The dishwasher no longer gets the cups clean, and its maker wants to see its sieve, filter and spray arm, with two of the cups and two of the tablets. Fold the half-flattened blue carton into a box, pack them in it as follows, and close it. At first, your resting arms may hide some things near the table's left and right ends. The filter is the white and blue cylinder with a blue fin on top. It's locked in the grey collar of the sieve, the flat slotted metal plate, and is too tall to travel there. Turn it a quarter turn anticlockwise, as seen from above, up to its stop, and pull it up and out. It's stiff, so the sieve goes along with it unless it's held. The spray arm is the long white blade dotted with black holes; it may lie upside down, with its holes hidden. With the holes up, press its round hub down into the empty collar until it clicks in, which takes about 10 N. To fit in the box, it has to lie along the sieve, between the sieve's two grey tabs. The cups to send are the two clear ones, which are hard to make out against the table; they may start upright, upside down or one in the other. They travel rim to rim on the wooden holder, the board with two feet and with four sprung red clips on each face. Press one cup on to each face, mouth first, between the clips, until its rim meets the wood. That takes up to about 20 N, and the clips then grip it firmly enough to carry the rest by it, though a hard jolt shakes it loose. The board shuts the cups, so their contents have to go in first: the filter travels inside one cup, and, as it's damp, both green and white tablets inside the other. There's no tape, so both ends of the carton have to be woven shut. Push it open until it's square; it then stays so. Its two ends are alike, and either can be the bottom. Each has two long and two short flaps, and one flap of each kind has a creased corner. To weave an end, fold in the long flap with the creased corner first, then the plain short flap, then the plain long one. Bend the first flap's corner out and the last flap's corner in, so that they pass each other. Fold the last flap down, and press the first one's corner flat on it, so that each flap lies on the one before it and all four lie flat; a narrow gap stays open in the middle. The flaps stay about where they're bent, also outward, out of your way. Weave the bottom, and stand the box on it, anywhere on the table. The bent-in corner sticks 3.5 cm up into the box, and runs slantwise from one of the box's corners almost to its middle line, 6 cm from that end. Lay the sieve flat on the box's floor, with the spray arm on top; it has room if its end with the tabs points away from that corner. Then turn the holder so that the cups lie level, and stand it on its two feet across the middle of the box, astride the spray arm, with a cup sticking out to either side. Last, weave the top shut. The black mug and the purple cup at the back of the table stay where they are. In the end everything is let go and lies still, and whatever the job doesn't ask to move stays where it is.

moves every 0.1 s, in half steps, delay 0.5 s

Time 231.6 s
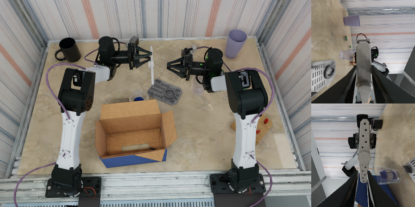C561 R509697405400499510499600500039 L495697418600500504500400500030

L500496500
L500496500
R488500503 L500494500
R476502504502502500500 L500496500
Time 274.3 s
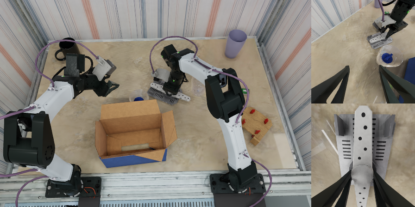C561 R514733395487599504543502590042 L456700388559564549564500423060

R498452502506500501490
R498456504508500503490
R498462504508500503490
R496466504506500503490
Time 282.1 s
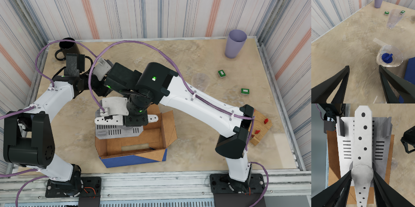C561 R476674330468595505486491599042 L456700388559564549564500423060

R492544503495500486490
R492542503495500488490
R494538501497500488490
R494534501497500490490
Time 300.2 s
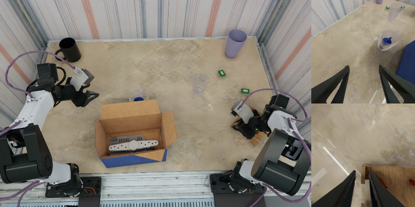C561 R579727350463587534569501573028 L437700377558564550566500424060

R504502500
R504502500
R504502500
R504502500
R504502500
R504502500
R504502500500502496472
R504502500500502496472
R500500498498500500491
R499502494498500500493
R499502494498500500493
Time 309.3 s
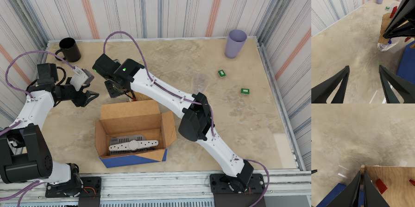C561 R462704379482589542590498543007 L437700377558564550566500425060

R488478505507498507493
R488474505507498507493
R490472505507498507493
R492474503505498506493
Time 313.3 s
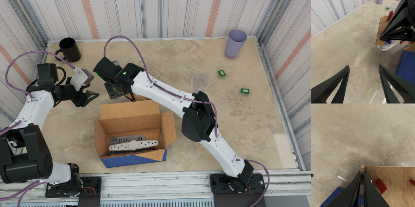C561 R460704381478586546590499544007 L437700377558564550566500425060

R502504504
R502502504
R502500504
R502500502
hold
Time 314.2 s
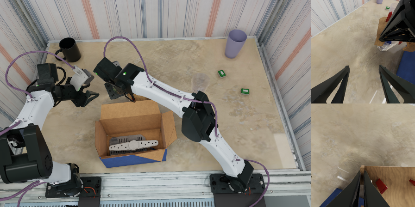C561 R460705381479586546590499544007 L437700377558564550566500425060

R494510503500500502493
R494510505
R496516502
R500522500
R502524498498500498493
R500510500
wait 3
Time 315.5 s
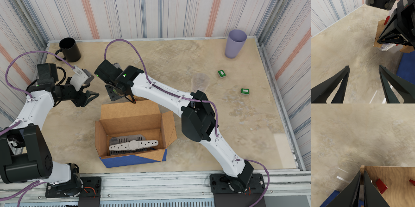C561 R460708382479586546590499544008 L437700377558564550566500425060

hold
hold
hold
R500504498
R504494496498500498500
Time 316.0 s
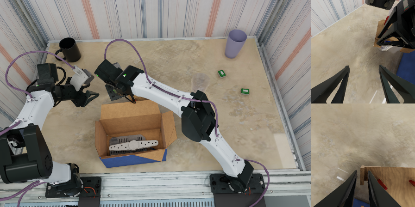C561 R460708382479586546590499544023 L437700377558564550566500425060

R507486493496500496500
R507478493
R507468493
R505472493
R507480493495500494500
R509482493495500494500
R509486493495500494500
R511490493495498492500
R512488495495498494500
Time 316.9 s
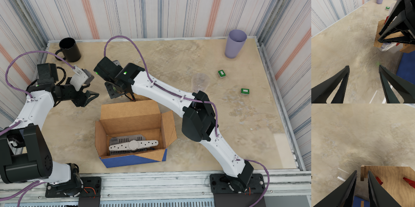C561 R460701382477585547590500544023 L437700377558564550566500425060

R514490499495496494500
R518498502493494495500
R547504503491486491500
R569502503489478489500
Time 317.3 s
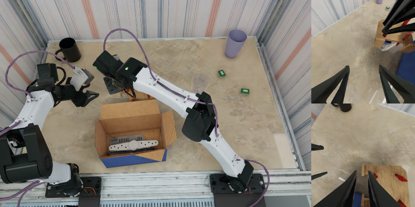C561 R460695382476584548590501544023 L437700378558564550566500425060

R558498496489478491500
R550486499494476497500
R548492493491472495500
R565508488487470487500
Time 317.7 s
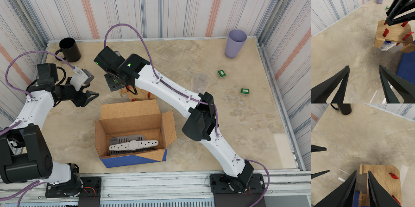C561 R463692383477584548589499545023 L437700378558564550566500425060

R545506490489474491500
R554506493489476489500
R559508488487474487500
R573512485484472483500
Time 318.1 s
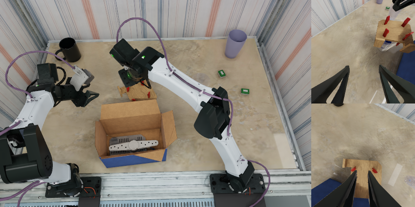C561 R477691385480588543585494552023 L437700378558564550566500425060

R561510484485476487500
R563508484484476485500
R566510479483472486500
R578514478480470482500
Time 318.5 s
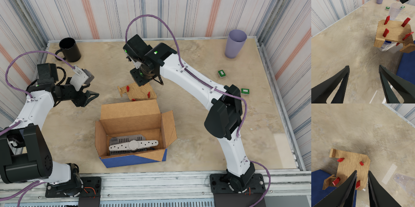C561 R487691386481590540580490560023 L437700378558564550566500425061

R562514478481476486500
R562510480483476486500
R564512476481472486500
R578514476478470484500
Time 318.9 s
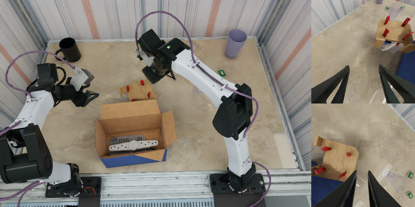C561 R501690388486592536572485567023 L437700378558564550566500425061

R560510478481478488500
R560514480483476490500
R560518480483474492500
R568520481481472492500
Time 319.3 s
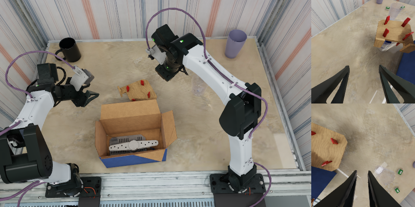C561 R510690389489594533566482573023 L437700378558564550566500425061

R577520490483472496500
R577524490484472498500
R569528487484470500500
R562530492486472505500
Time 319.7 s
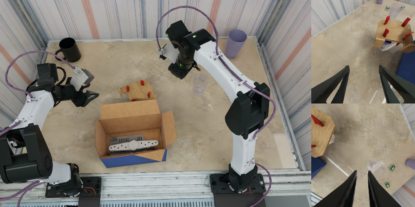C561 R523691390494595529558479579023 L437700378558564550566500425061

R558534496487472509500
R556536500489474511500
R555538503489474511500
R552538499489474511500
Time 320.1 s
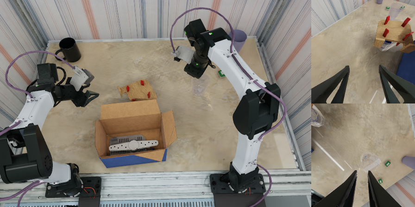C561 R539693392497597525550480584023 L437700378558564550566500425061

R552538499489474513500
R528532495491478513500
R530536495489478513500
R534542495487478511500
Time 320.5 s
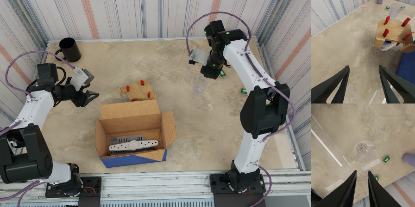C561 R553698393495598520543484589023 L437700378558564550566500425061

R546550495485478514500
R534550495483484512500
R533562493479482512500
R533568493477480514500
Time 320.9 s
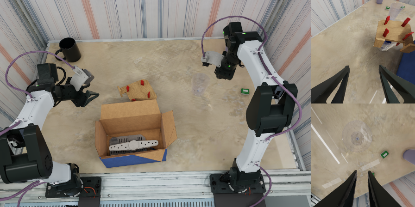C561 R565701394494598519537485592023 L437700378558564550566500425061

R546570493477480514500
R534556495481484514500
R534550499483484514500
R534546503483480516500
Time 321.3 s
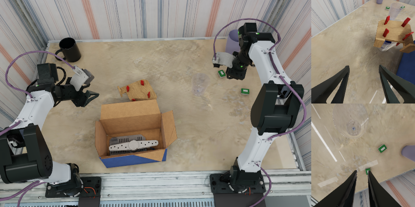C561 R575703394493598518532485594023 L437700378558564550566500425061

R546552501482480518500
R531548491480486518500
R529550485480486518500
R521546486480484518500
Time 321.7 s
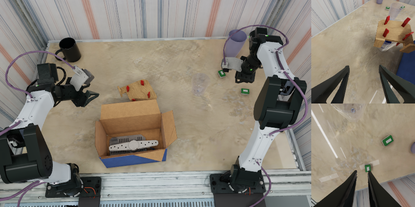C561 R586710394492599512527490596023 L437700378558564550566500425061

R523546492480482518500
R513544487480486518500
R503548486482490518500
R491548487484492518500
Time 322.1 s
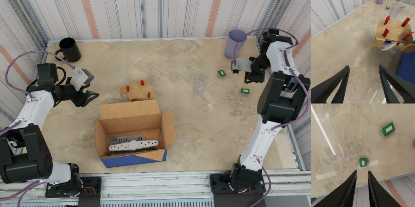C561 R597714396492599510522492597023 L437700378558564550566500425061

R485546491486494517500
R483550492486496517500
R479548492488498517500
R477550492488498517500
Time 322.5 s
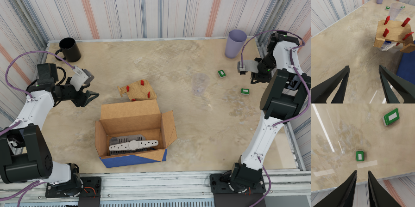C561 R604718397491599508515493599023 L437700378558564550566500425061

R475554490488498517500
R473560487486498517500
R470564483484500518500
R470558483484500518500
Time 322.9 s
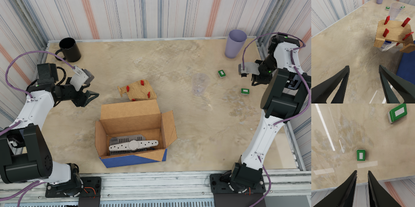C561 R605720397491599507514494599023 L437700378558564550566500425061

R472552485484500518500
R472548485484500518500
R470546483484500518500
R472546483484500518500
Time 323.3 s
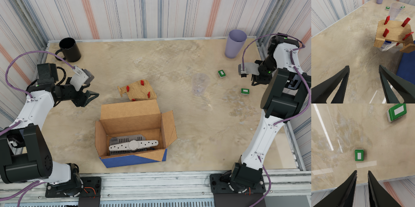C561 R605721398492599508513493599023 L437700378558564550566500425061

R470544483484500518500
R472540483486500517500
R478524484489500513500
R484508485493500509500
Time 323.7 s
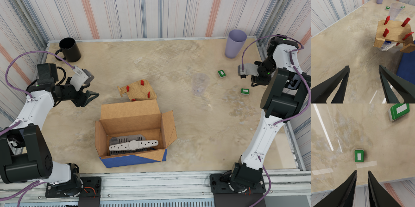C561 R605722398491599508513493599023 L437700378558564550566500425061

R491498489494500505500
R495498490
R499500494
hold
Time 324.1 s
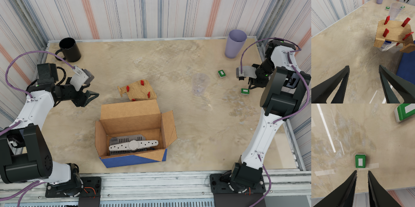C561 R603728397486599504513498599023 L437700378558564550566500425061

hold
hold
hold
R502498504
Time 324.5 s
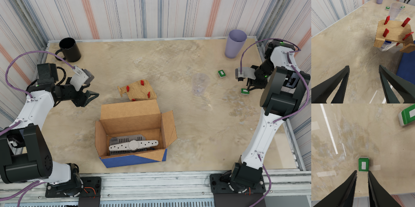C561 R602728396483599501513501599023 L437700378558564550566500425061

R502498504
R502498504
R502496504
R502496504
R502496504502500498536
R502496504502500498536
R502498504502500498518
R504498504
R504498504
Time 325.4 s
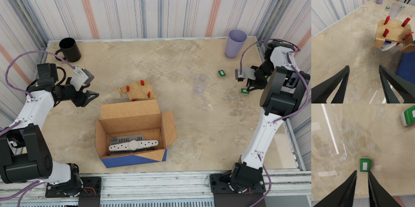C561 R601728395483599501513502599023 L437700378558564550566500425061

R504498502
R501512510
R502524518504500498500
R502524518
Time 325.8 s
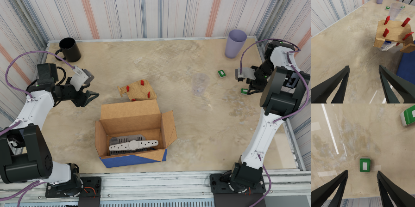C561 R602728396483599501513501599059 L437700378558564550566500425061

R502530516
R499530514
R497534510
R494536505
R492540497
R491540493496500500500
R491538493
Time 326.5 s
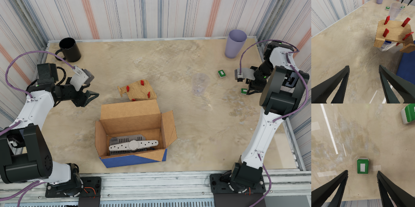C561 R602731397483599502513500599059 L437700378558564550566500425061

R491536493
R491530493
R491524495
R492520497
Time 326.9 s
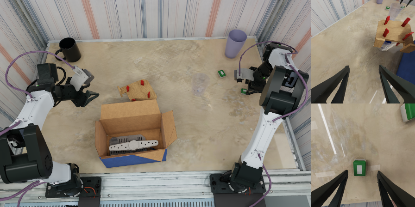C561 R602733398484599503513499599059 L437700378558564550566500425061

R491520495
R491520495
R493520493
R494514497
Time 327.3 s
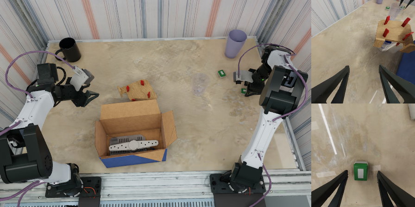C561 R602735397484599502514500599059 L437700378558564550566500425061

R498510498
R500506500
hold
hold
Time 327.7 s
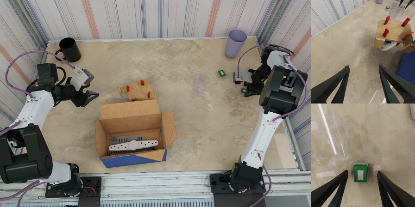C561 R601737397483599502513500599059 L437700378558564550566500425061

hold
hold
hold
hold
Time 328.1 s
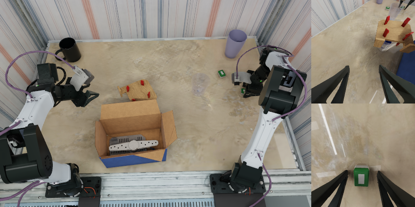C561 R601738397484599502514500599059 L437700378558564550566500425061

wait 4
R500502498498500500460
R500504498498500500460
R502504500498500500476
R500502500500500500491
R500502500500500500491
R500502500498500500491
hold
hold
